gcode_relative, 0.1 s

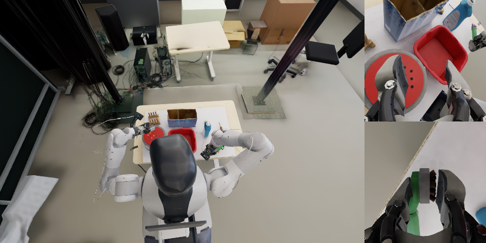R 264 -272 47, -17 21 -96, 80 60 -1, 33. L 414 149 282, 47 -76 -46, -63 -65 43, 54. Camera -118 -34 1294, 48 -3 -87, -7 -100 0

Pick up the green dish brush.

T1 G91 G1 X6.9 Y13.5 Z12.2 A2.8 B1.6 C-6.3 S0.0
T2 G91 G1 X0.6 Y-12.5 Z1.9 A0.3 B2.3 C-1.4 S54.4
